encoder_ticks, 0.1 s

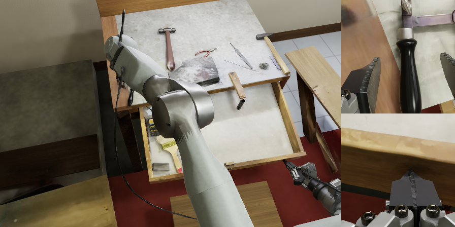R joints -104 71 28 114 13 -7 -3, 367 -198 -124, 86 19 -47, 22 -98 0, 0. L joints -41 -82 164 -33 -147 41 41, 739 349 40, 24 -1 -97, -29 -96 -6, 45. Camera 49 345 926, 52 -12 -85, -22 -98 0
869,2851,2363,3346,2192,1973,2019,0,1581,1115,3915,1675,371,2520,2516,45

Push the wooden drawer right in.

892,2853,2344,3342,2191,1961,2035,0,1617,1112,3939,1710,347,2521,2521,44
